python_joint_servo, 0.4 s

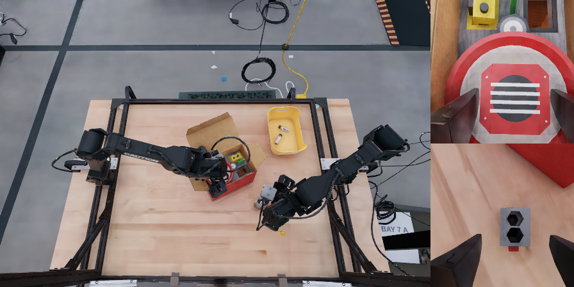R joints 31 87 59 -49 18 55, -115 -172 105, 16 35 -92, 90 -43 -1, 58. L joints -7 109 85 -41 -15 -30, -11 5 122, 20 -43 -88, -89 -45 1, 60. Camera -299 -2 1032, 41 2 -91, 0 -100 -2
right.servo_j([0.548, 1.527, 1.037, -0.850, 0.319, 0.964])
right.gripper.move(0.058)
left.servo_j([-0.114, 1.909, 1.484, -0.715, -0.253, -0.529])
left.gripper.move(0.060)

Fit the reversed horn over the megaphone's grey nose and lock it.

right.servo_j([0.508, 1.599, 0.972, -0.703, 0.311, 0.923])
right.gripper.move(0.053)
left.servo_j([-0.116, 1.882, 1.607, -0.863, -0.255, -0.528])
left.gripper.move(0.062)
